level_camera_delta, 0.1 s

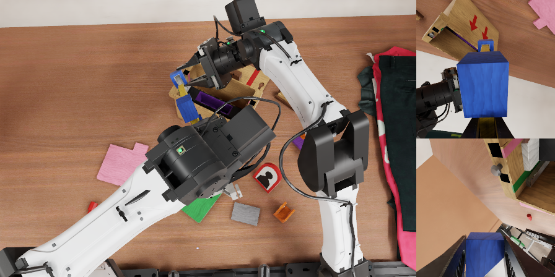R -52 693 418, -86 51 -7, 42 62 -67, 35. L -18 595 242, -11 77 63, -91 17 -37, 12. Camera 896, 0 93 36, 100 0 0

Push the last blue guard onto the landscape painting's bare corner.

R500470492503499505465 L500500500500500500488
